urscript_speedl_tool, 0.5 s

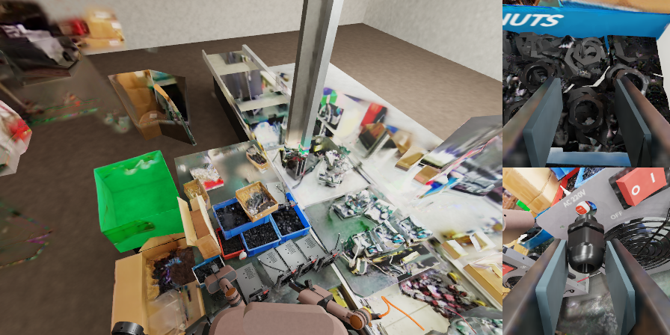R 197 1164 389, -69 41 59, 70 57 42, 23. L -188 1268 493, -38 71 60, 84 -1 54, 33. Camera 1315, 0 71 70, 100 0 0

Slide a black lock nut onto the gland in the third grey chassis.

speedl(in_tool([0.000, 0.000, 0.000, 0.00, 0.00, 0.00]), a=5) # right
rq_move(214) # right
speedl(in_tool([0.001, -0.003, 0.002, 0.01, 0.01, 0.00]), a=5) # left
rq_move(202) # left
